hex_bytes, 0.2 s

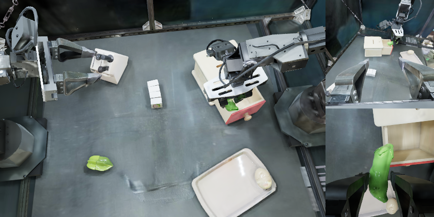R 168 664 323, 3 100 3, 95 -4 30, 30. L -163 493 332, 91 30 28, 32 -11 -94, 63. Camera 832, -2 91 42, 100 2 0

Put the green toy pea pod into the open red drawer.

7FF8EF7ED8087887BFFFF800800800800800800000
